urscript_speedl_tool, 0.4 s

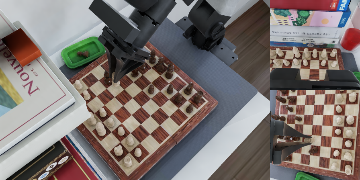R -44 485 280, -60 59 -54, -67 0 74, 11. Camera 573, 0 89 45, 100 1 0

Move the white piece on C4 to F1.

speedl(in_tool([0.000, -0.002, 0.000, 0.00, -0.01, 0.00]), a=5)
rq_move(235)
